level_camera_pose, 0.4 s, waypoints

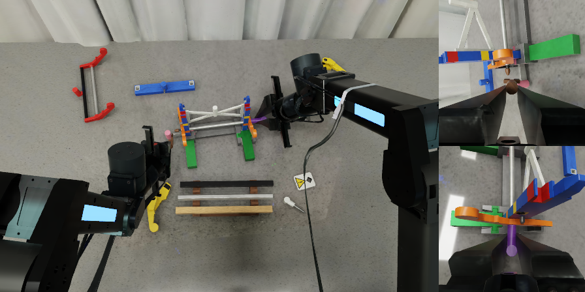R 102 698 355, -54 83 14, -13 -25 96, 11. L -119 667 269, 26 60 75, -1 78 -62, 12. Camera 761, 0 93 38, 100 0 0
R525674339446583514487475596011 L470667317526560575499578438012

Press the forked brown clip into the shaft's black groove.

R525675339446583514487475596000 L473666319527560576508577437000
